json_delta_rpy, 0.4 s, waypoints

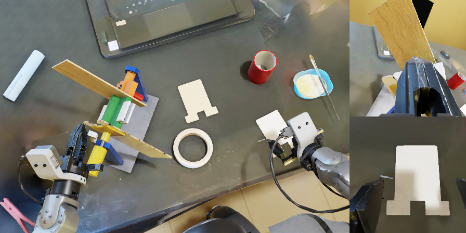R 181 -320 46, 68 -1 -73, -2 -100 0, 78. L 360 91 251, 79 -60 -12, -49 -74 45, 0. Camera 96 35 979, 26 -15 -95, -49 -87 0

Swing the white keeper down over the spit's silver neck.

{"right": {"position": {"x": 0.5, "y": -0.1, "z": 0.4}, "rotation": {"roll": 0.1, "pitch": 0.0, "yaw": -0.1}}, "left": {"position": {"x": -30.6, "y": -26.9, "z": -11.3}, "rotation": {"roll": 0.1, "pitch": 2.2, "yaw": -1.1}, "grip": 0.01}}
